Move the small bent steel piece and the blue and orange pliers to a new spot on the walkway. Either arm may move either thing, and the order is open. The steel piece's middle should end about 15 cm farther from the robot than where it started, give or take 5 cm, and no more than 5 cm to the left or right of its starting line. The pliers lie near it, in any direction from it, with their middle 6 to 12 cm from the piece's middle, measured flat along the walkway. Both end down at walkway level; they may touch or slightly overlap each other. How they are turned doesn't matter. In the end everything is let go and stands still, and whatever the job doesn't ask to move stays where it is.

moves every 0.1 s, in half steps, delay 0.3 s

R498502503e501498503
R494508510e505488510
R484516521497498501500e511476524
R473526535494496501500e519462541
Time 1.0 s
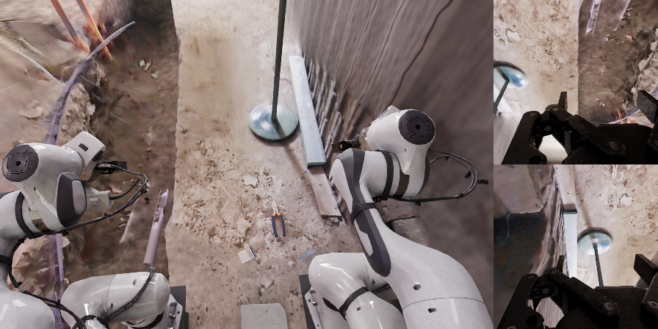C559 R577690377498589547400500496088e568643228 L395690364498588548400502491088e417646215

R465532544494494501500e522450555
R456540550494494501500e522446566
R446550551492494502500e520444577
R434562555492492502500e518442595
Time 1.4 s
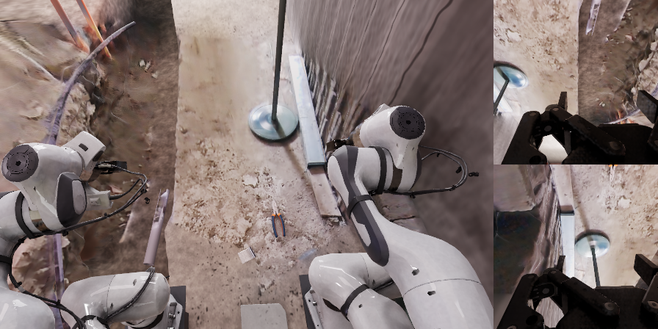C559 R573695381497590544400500493088e570638233 L395690364498588548400502491088e417646215

R424572558490490501500e514442608
R418586554490490501500e506446620
R409596549490490501500e495454630
R401608539490490501500e484464637
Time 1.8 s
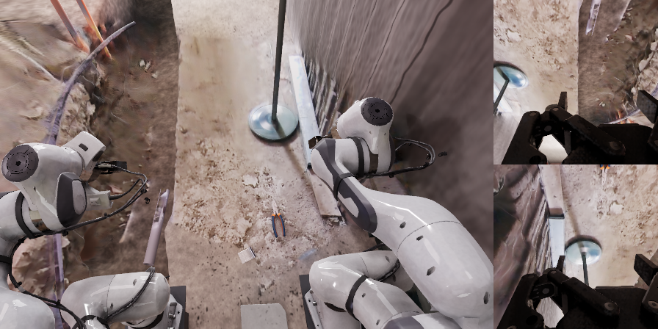C559 R561706392494592538401498488088e573627250 L395690364498588548400502491088e417646215

R395622527488490500500e472476644
R390630515488488500500e458488647
R389638503489488498500e445502645
R391646485489488498500e432518639
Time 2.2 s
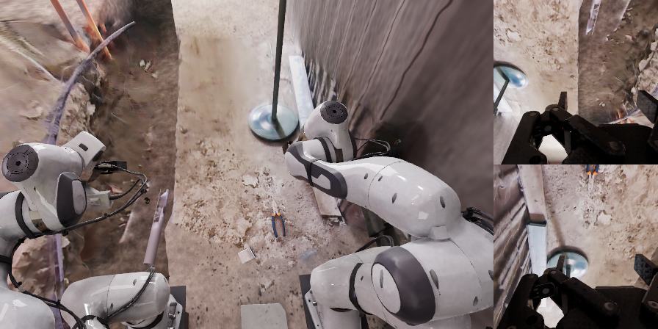C559 R542728400491595530402497480088e571619276 L395690364498588548400502491088e417646215

R396652469488488497500e421532630
R405654456489488495500e413546620
R415652443491488496500e404560605
R425650428491488496500e401570588
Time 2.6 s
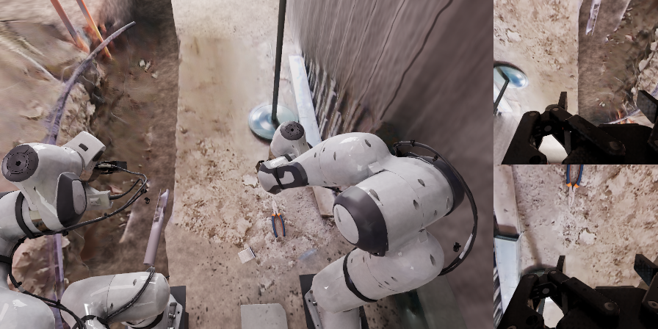C559 R520758397491598520404497471088e560620305 L395690364498588548400502491088e417646215

R443648418492488495500e402578575
R454640413492488495500e405586560
R467632407493490496500e409588546
R480620409493492496500e416588531
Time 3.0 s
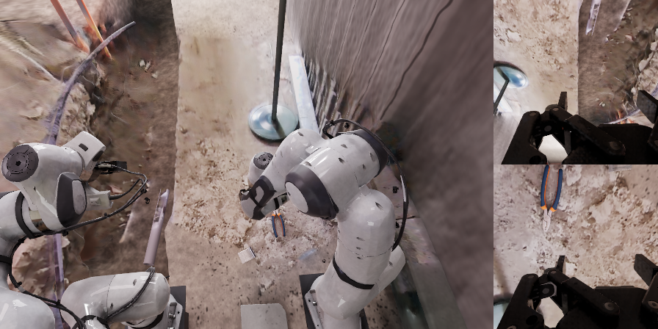C559 R503790383493599510407497462088e540633325 L395690364498588548400502491088e417646215

R490608413495492497500e423586520
R497596420496492495500e433582512
R504582427496494495500e443574504
R508568436498494496500e452564498
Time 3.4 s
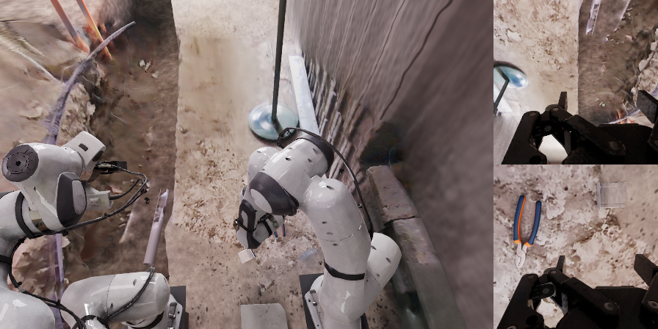C559 R498817363496600504410499456088e522651334 L395690364498588548400502491088e417646215

R508550450498496499500e464550496
R512536467498498499500e476536497
R505520482e488520497
R500508496e494508498
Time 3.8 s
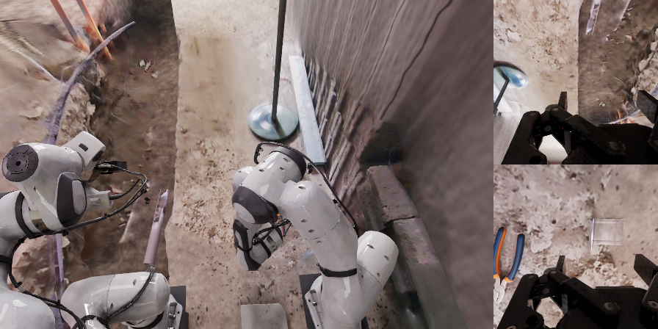C559 R499832348499600501412500452088e512664336 L395690364498588548400502491088e417646215

hold
hold
hold
hold
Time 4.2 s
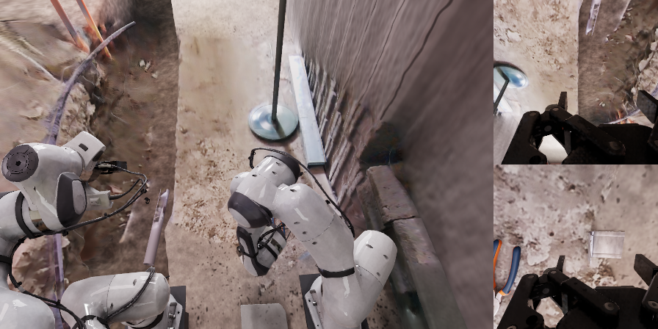C559 R500837344500600500413500451088e509669335 L395690364498588548400502491088e417646215

R498524506500498500460
R498548511500498500460
R499568513500498500460
R498566511500500500469
R498554506500500500466
R496546502500500500476
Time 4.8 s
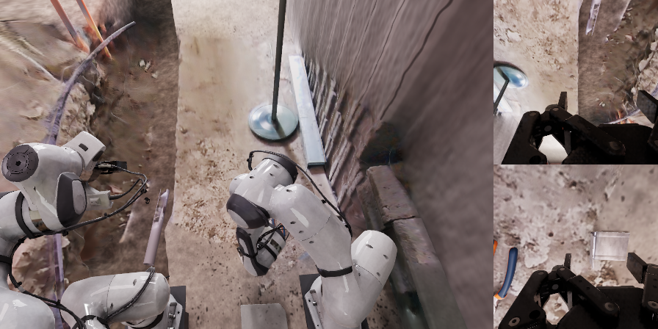C559 R500843345500600500413500450068e507675337 L395690364498588548400502491088e417646215

R497528501500500500460
R497514501500500500468
R497500501500500500471
R500500500500500500479
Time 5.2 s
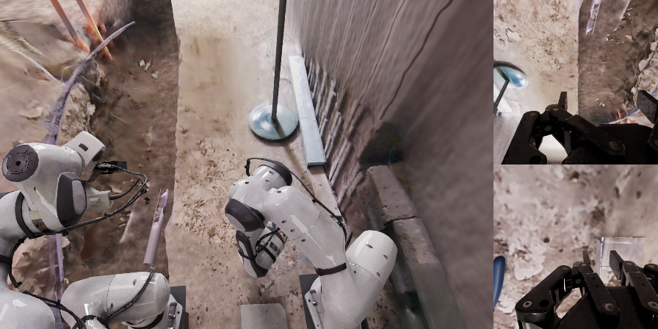C559 R500854346501600500413500450030e506686339 L395690364498588548400502491088e417646215

R500486500500500500489
R500472500
R500452512
R500444522
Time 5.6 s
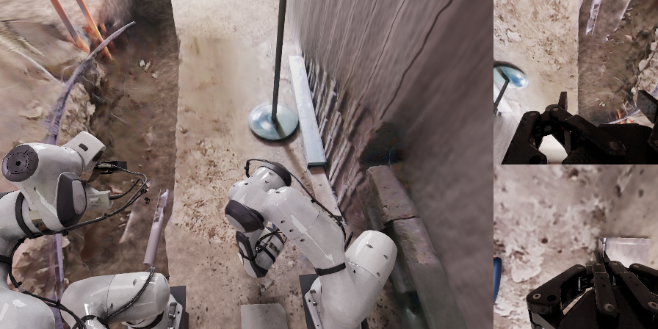C559 R500855346500600500413500450004e506686339 L395690364498588548400502491088e417646215

R501466517
R502490504
R503506495
hold
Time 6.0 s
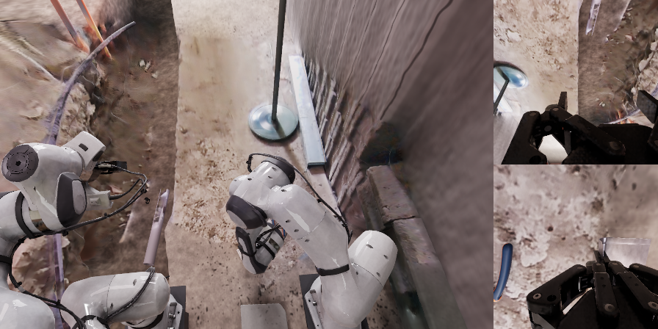C559 R499846349500600501413501450004e507680338 L395690364498588548400502491088e417646215

hold
hold
hold
hold
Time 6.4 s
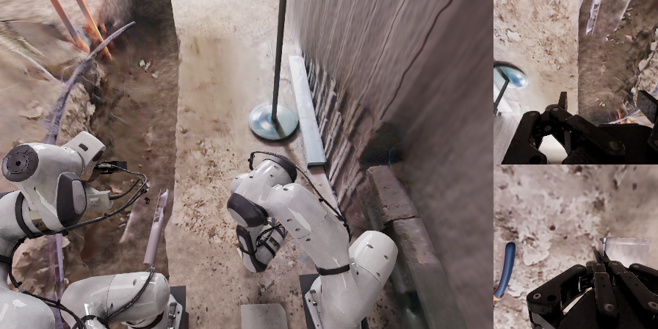C559 R500846349500600500413501450004e508678339 L395690364498588548400502491088e417646215

R497496527
R496492554
R496492576
R499496573
R496500566
R493500567
R494502565
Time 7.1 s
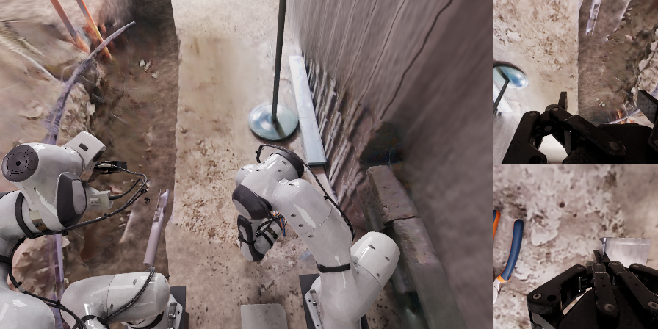C559 R499844360500600500413500450004e513676343 L395690364498588548400502491088e417646215

R496504562
R495514549
R495520542
R496518521
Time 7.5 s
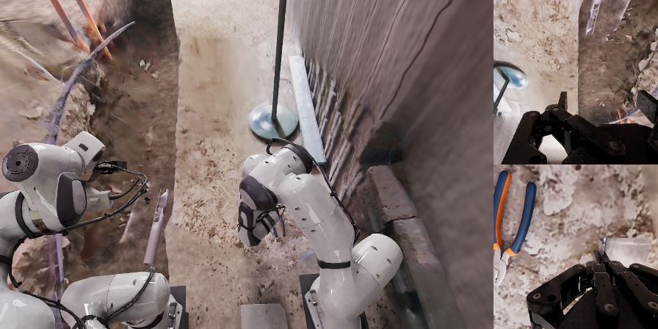C559 R498844374501600500413501450004e518677348 L395690364498588548400502491088e417646215

R496520514
R496522509
R498522511
R500520507
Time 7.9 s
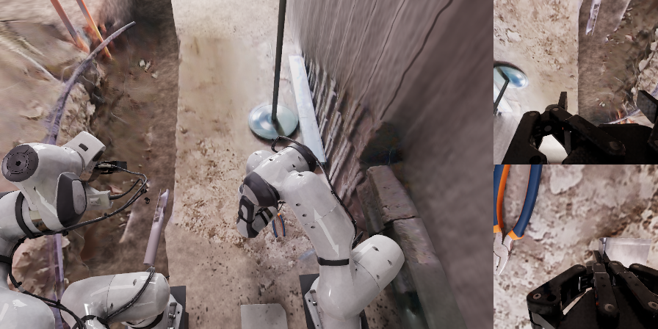C559 R498847381501600500413500450004e520680351 L395690364498588548400502491088e417646215

R500516504
R498518503
R499514502
R499512502
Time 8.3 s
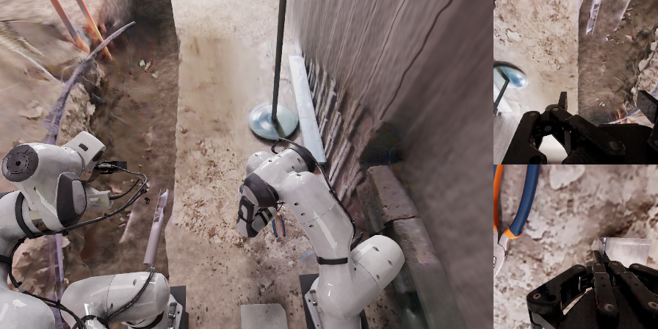C559 R498850383501600500413501450004e520683352 L395690364498588548400502491088e417646215

R499514502
R499518502
R499514502
R497506501
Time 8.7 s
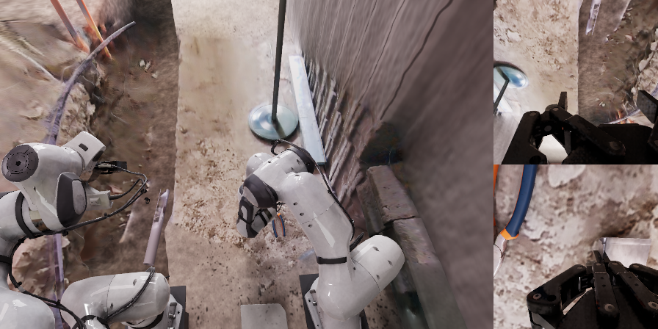C559 R498852383501600500413501450004e520686352 L395690364498588548400502491088e417646215

hold
hold
hold
hold
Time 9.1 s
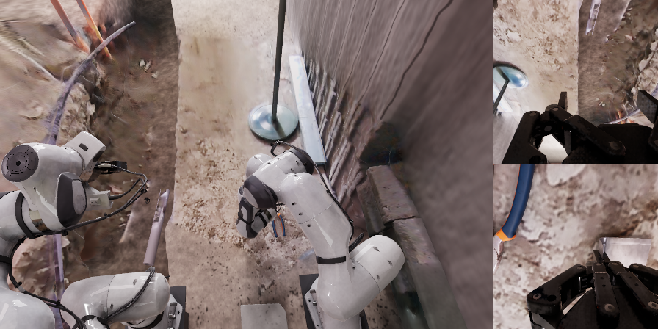C559 R497854383501600500413501450004e520687353 L395690364498588548400502491088e417646215

R500500500499500502525
R500498500499500502525
R502466501499500502522
R502434501500500500512
R514418500500508500540
R532432499498516499540
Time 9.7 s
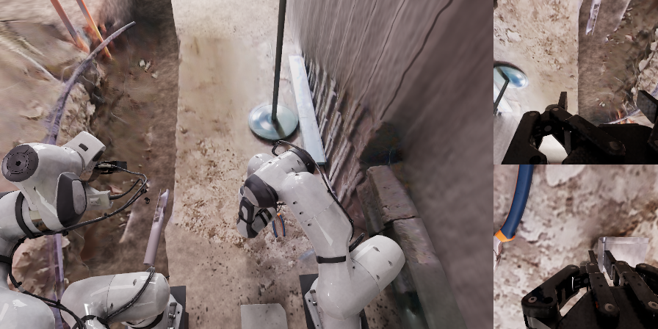C559 R498854383500600500413500450021e521686353 L395690364498588548400502491088e417646215

R554468504500520500540
R562486507500520500540
R564498508500520500536
R562500507500520500526
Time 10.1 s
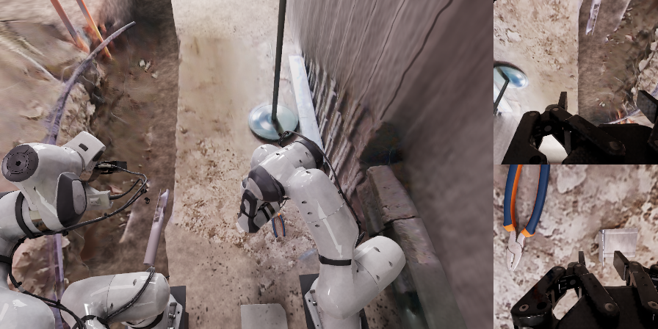C559 R500841384500600500411500455043e524675352 L395690364498588548400502491088e417646215

R557500508500518500516
R553500506500516500506
R543500506500514500500
R539500506500512500500
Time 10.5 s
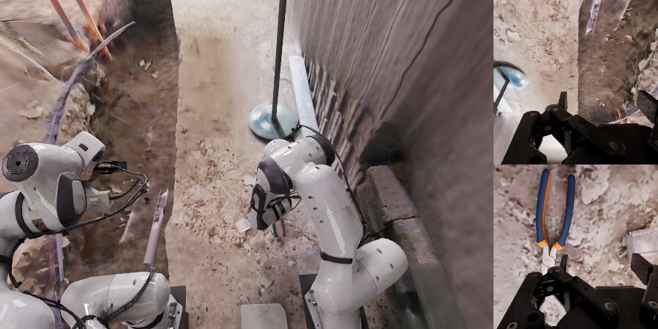C559 R515840386500600500404500471085e532673356 L395690364498588548400502491088e417646215

R519500503500506500500
R518500502500506500500
R518500502500506500500
R519502503
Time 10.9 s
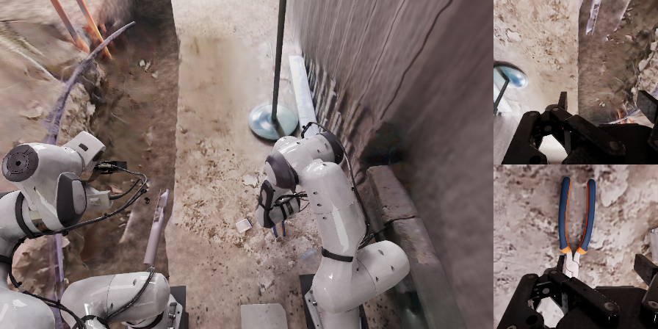C559 R524840387500600500402499479088e537673358 L395690364498588548400502491088e417646215

R517502504502504501500
R512502500500506500500
R513502499
R509500501
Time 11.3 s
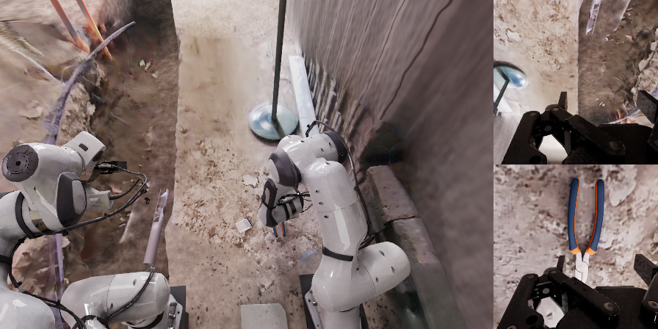C559 R528840388499600500401499483088e539673359 L395690364498588548400502491088e417646215

R511500502500504500500
R512500500
R513500501500504500500
R509500501
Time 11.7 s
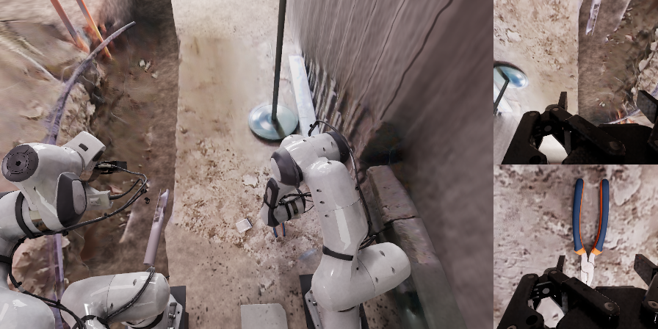C559 R530841388499600500401499485088e541673360 L395690364498588548400502491088e417646215

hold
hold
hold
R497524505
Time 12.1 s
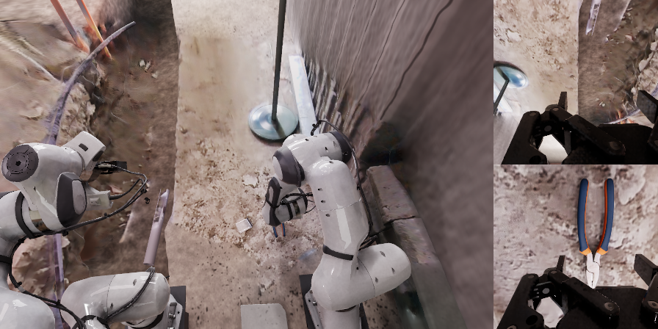C559 R532841388499600500401499488088e542673360 L395690364498588548400502491088e417646215

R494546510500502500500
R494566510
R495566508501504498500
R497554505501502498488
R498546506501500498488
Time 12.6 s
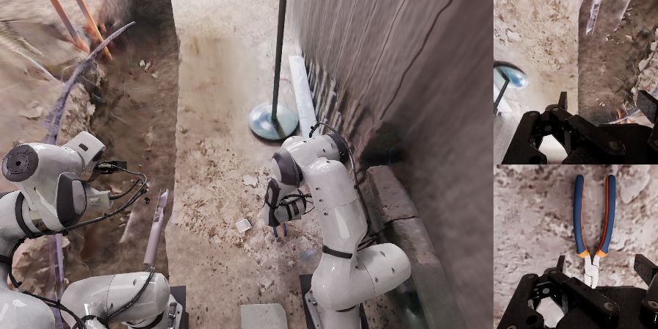C559 R531846389499600500401499488088e542678362 L395690364498588548400502491088e417646215

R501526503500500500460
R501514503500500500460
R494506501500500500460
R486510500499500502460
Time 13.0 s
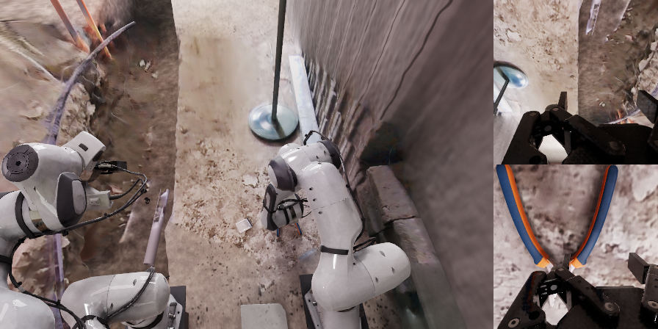C559 R531857390500600500401500489074e540688363 L395690364498588548400502491088e417646215

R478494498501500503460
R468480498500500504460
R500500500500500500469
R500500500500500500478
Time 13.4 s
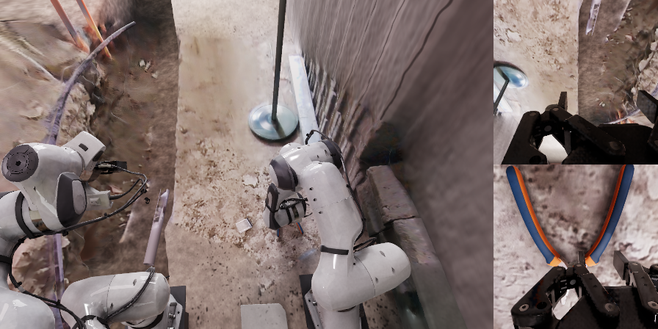C559 R536856390502600500401502490037e541688363 L395690364498588548400502491088e417646215

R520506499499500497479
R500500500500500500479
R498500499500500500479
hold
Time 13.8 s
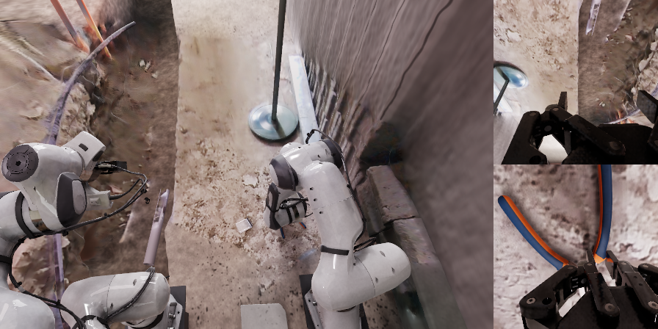C559 R536855390502600500401502490021e541687363 L395690364498588548400502491088e417646215

R497478501500502500490
R496458502499506502490
R487442506499510502490
R481444507498514503490
R485472505501508503490
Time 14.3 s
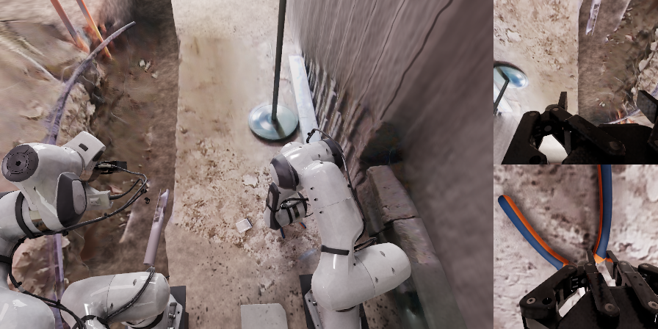C559 R536853390502600500400502491021e541685363 L395690364498588548400502491088e417646215

R496492500
R506502499
R503498502
R501496503
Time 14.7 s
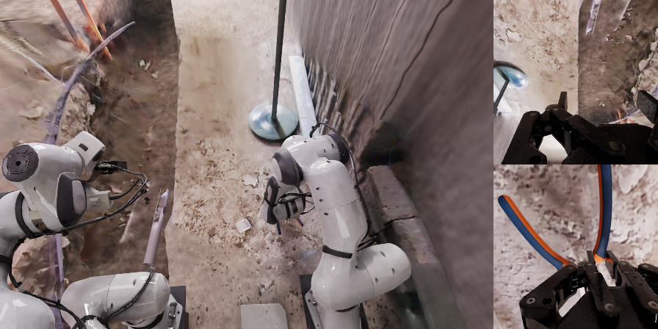C559 R532845391500600500400500497021e542677362 L395690364498588548400502491088e417646215

hold
hold
hold
hold
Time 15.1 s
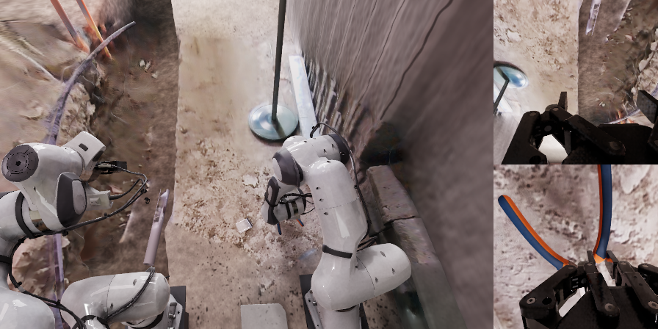C559 R533845391500600500400500497021e542677362 L395690364498588548400502491088e417646215

R482496510498518499490
R463492521498534499490
R444490528500538500490
R446494525501538498490
R457500522501538498490
R457500527500538500490
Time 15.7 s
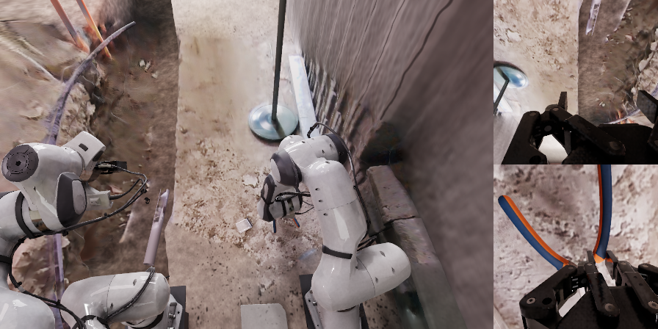C559 R528844394500600499401500513021e540677361 L395690364498588548400502491088e417646215

R454502527500538500490
R453504525498538499490
R452506526499538497490
R451506528501538498490
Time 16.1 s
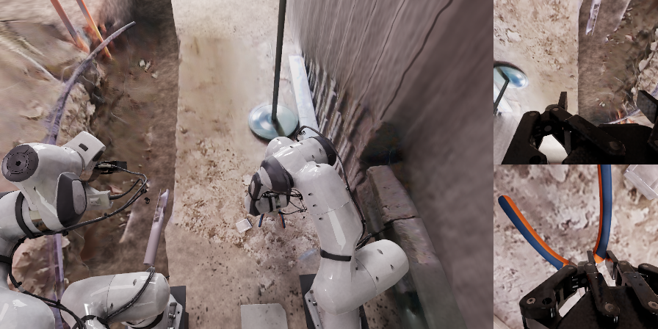C559 R518842399500600500408500540021e532677357 L395690364498588548400502491088e417646215

R454510527501538498490
R458514525500538500490
R468528520500526500490
R477536514500512500490
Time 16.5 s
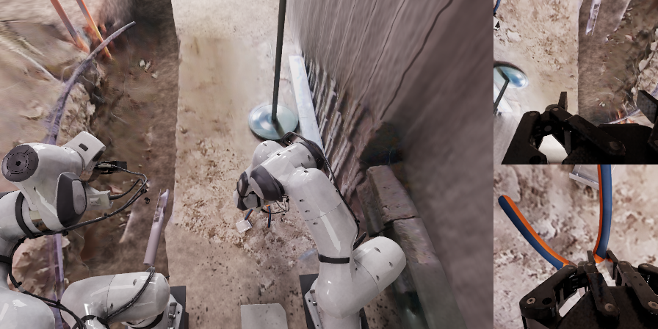C559 R509843403500600500421500562021e526679354 L395690364498588548400502491088e417646215

R493528507
R496524507
R498522503
R499524502
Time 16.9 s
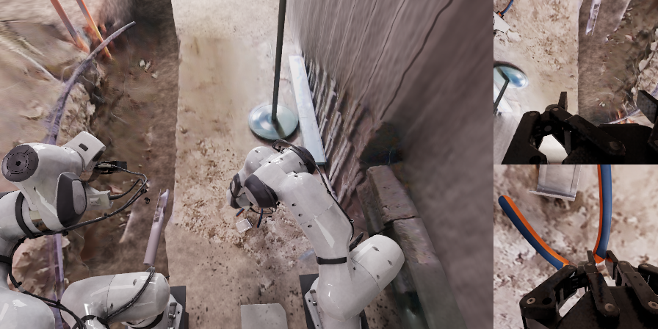C559 R502848407500600500434500575021e521686353 L395690364498588548400502491088e417646215

R499524502
R498516503
R497518501
R497514501
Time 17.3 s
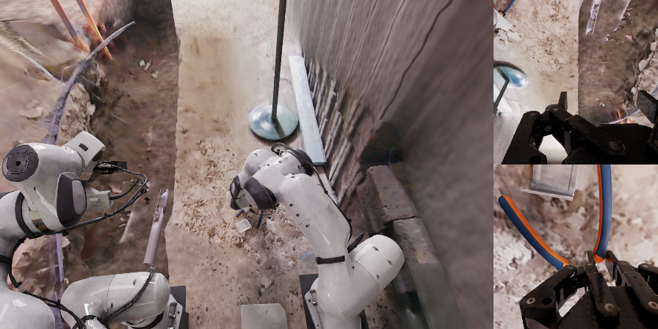C559 R502852407500600499435501576021e520690353 L395690364498588548400502491088e417646215

R496512502
R498514503
R500520500
R500514500
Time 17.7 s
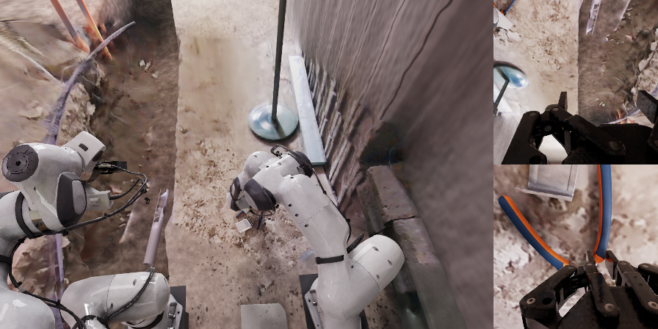C559 R502854407500600499435501576021e520693353 L395690364498588548400502491088e417646215

R500514500
R500514500
R499514502
R500514500
R500514500
R499514502
R499514502
R500514500
R500514500
R500514500
R500514500
R499514502
R500514500
R502506501500500500515
R502498501500500500515
R502470501500500500515
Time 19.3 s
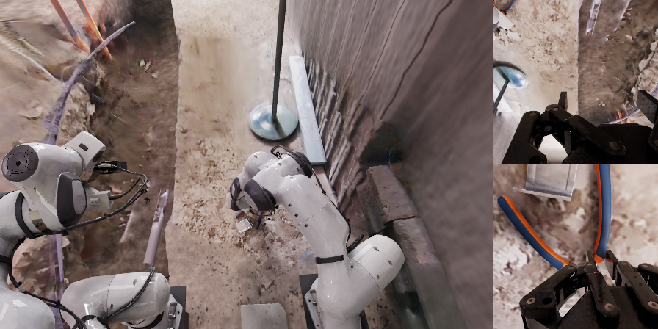C559 R502855407500600499435501576021e520694354 L395690364498588548400502491088e417646215

R502444501500500500506
R501416498500500500540
R503410495501500498540
R502410494501500498540
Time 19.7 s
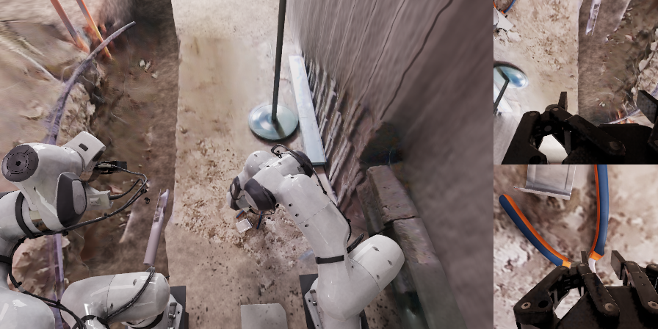C559 R502854408500600500435500576036e520692353 L395690364498588548400502491088e417646215

R502412494498500499540
R502428497498500499533
R506440499498500499524
R504474498501500498514
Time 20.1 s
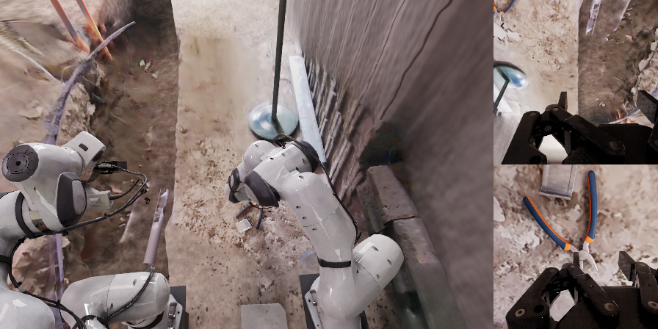C559 R502833408500600500435500576060e521674349 L395690364498588548400502491088e417646215

R502494497
R501508498
R502506501
R499504502
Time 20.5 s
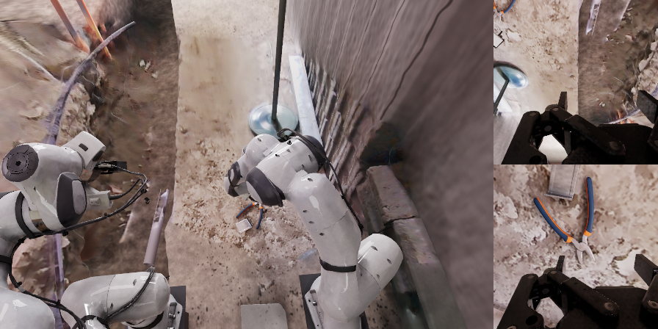C559 R502822408500600499435500576088e523664346 L395690364498588548400502491088e417646215

R499504502
R499504502
hold
hold
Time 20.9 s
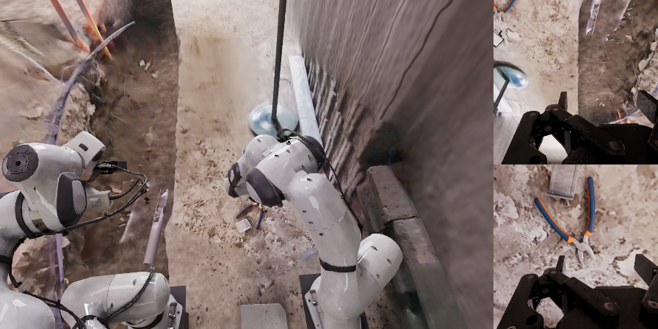C559 R502822408500600500435500576088e522664346 L395690364498588548400502491088e417646215

hold
hold
hold
hold
